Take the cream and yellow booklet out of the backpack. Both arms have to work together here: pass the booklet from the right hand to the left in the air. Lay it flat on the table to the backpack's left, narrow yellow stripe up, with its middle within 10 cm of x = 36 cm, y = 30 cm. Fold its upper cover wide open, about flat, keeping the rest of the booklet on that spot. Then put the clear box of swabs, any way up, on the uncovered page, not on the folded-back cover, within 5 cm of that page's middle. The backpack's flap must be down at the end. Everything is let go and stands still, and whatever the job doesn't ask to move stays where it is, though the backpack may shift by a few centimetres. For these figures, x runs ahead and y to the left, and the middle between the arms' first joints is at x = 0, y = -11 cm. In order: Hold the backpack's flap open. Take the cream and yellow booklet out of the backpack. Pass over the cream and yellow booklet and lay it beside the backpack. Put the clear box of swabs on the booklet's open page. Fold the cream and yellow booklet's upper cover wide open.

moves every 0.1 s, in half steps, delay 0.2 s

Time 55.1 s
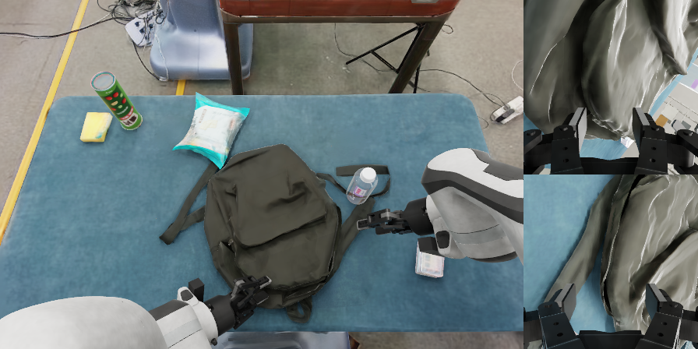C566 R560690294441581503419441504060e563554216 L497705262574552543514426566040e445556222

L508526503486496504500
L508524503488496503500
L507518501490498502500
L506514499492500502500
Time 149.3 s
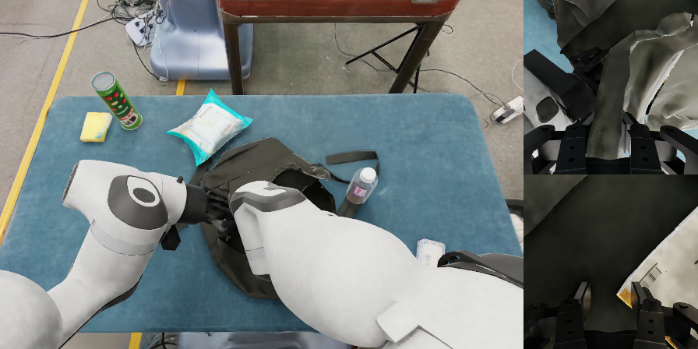C566 R509715300482595525444469577036e531566236 L486671298573569504455543579013e434552205

R504504498
R504504498
R504504498
R504504498
R504504498
R509502491504500503464
R510498489508500507464
R515492480517498512466
R513484476524498518482
R512474470530496521500 L499498503
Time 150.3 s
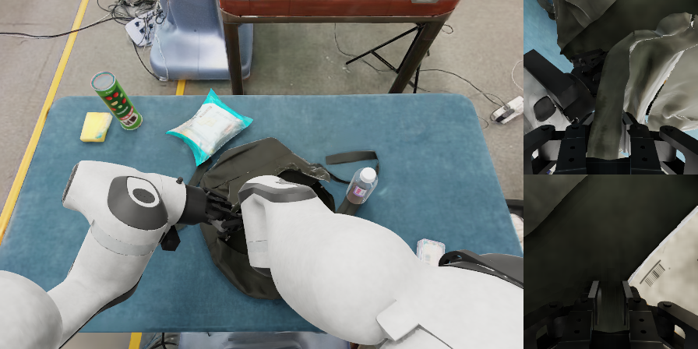C566 R510716299480594528446466577010e530566236 L485671298573569504455542579013e434552205

R502468466531496523500 L502496495
R494464459530496526500 L505494487
R484460457531498528500 L508494479
R478458457530498530499 L511492471
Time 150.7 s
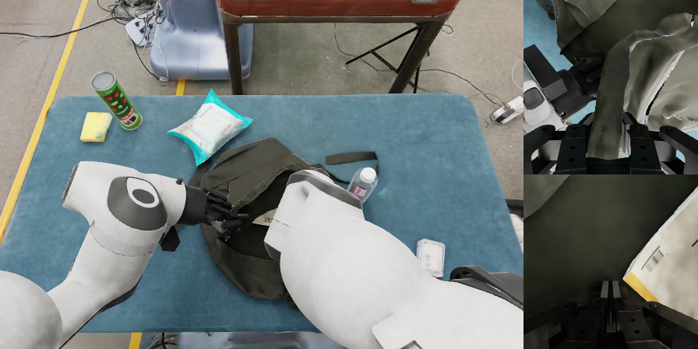C566 R513716300473587541448451570001e529565233 L485671298573569504455542579013e434552205

R474460459527498529499 L513490467
R472462460523498527499 L517490466
R471466463516498519499 L515488475
R470468463509498514499 L514490482
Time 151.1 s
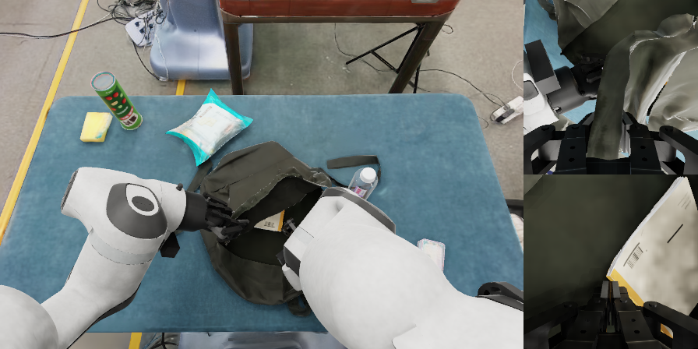C566 R512714300464577553454436561001e531563231 L486671294573569503456543579013e433552202

R467470467503498512499 L509490505
R464470470503498512499 L505492520
R463472473502498510499 L502492532
R461474474502498510499e504484465 L498492543
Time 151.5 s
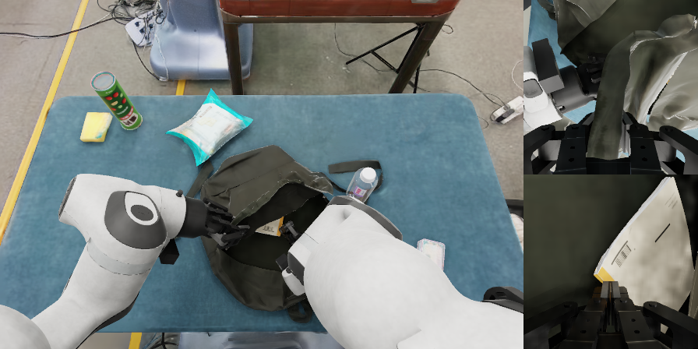C566 R510714300462573556456432558001e531562230 L486670291572569503457542580013e433552199

R466474474502498508499e504484465 L499492540
R468476475502498508499 L499496545
R471480476500500509499 L498500543
R474484477498502510499 L499504545
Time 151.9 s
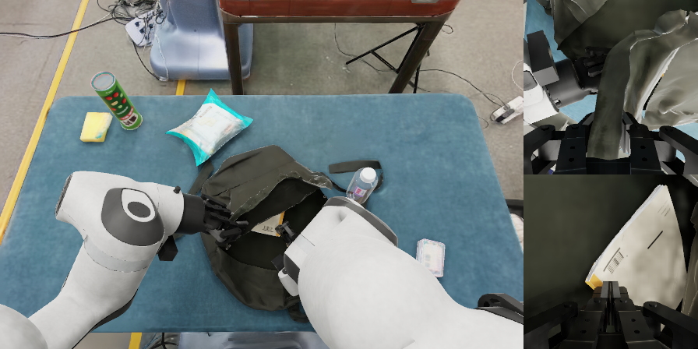C566 R507712300461572557455431557001e530562229 L485669294573569505456541580013e433552199

R480484476497502508499 L501508539494500501490
R480486476497502508499 L500510538492500502490
R478488477497502508499 L498512538492502502490
R477488475497502508499 L497512541492502502490
